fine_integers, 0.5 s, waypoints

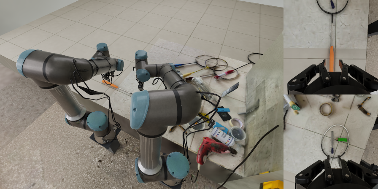R 397 169 141, 0 0 -100, -94 -33 0, 34. L 396 470 101, 0 0 -100, -100 0 0, 55. Camera -198 -158 946, 53 29 -79, 48 -88 0
39706,16937,14131,-25563,18200,18,3364,39600,47031,10125,-22197,22223,-75,5545

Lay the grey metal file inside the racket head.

done
